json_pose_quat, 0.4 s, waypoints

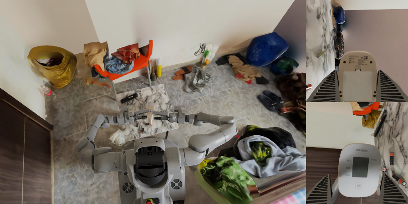R 409 -49 149, 20 98 -9, 7 -10 -99, 120. L 431 8 141, 13 -99 -3, 0 -3 100, 98. Camera -164 -7 1408, 48 -3 -87, -6 -100 -1
{"right": {"position": [0.409, -0.049, 0.149], "rotation": [0.669, -0.736, 0.041, -0.098], "gripper": 0.120}, "left": {"position": [0.431, 0.008, 0.141], "rotation": [0.696, 0.715, 0.045, 0.050], "gripper": 0.098}}

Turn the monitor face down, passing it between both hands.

{"right": {"position": [0.436, -0.124, 0.141], "rotation": [0.527, -0.833, -0.104, -0.131], "gripper": 0.074}, "left": {"position": [0.482, 0.001, 0.138], "rotation": [0.553, 0.827, -0.027, 0.099], "gripper": 0.058}}
